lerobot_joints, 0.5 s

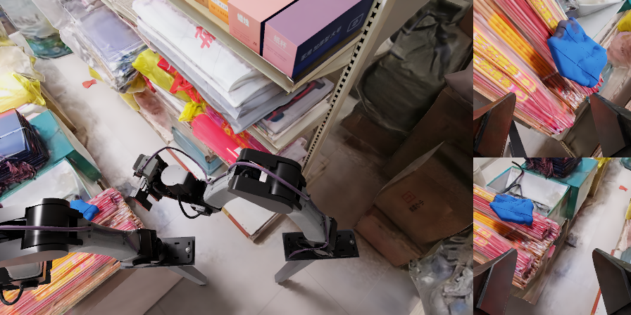R joints 71 122 59 54 2 0, 190 289 24, 36 92 -16, 93 -37 0, 87. L joints 101 106 40 10 31 -1, 19 588 -83, 41 58 -71, 89 -10 44, 87. Camera -151 0 795, 47 -1 -88, -4 -100 -2
{"right_j1.pos": 70.5, "right_j2.pos": 121.7, "right_j3.pos": 58.6, "right_j4.pos": 53.9, "right_j5.pos": 2.4, "right_j6.pos": 0.3, "right_grip.pos": 100, "left_j1.pos": 101.1, "left_j2.pos": 105.8, "left_j3.pos": 40.0, "left_j4.pos": 10.3, "left_j5.pos": 31.0, "left_j6.pos": -1.2, "left_grip.pos": 100}

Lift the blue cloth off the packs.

{"right_j1.pos": 70.5, "right_j2.pos": 121.7, "right_j3.pos": 58.6, "right_j4.pos": 53.9, "right_j5.pos": 2.4, "right_j6.pos": 0.3, "right_grip.pos": 100, "left_j1.pos": 93.6, "left_j2.pos": 116.1, "left_j3.pos": 41.8, "left_j4.pos": 15.0, "left_j5.pos": 27.4, "left_j6.pos": -24.4, "left_grip.pos": 100}
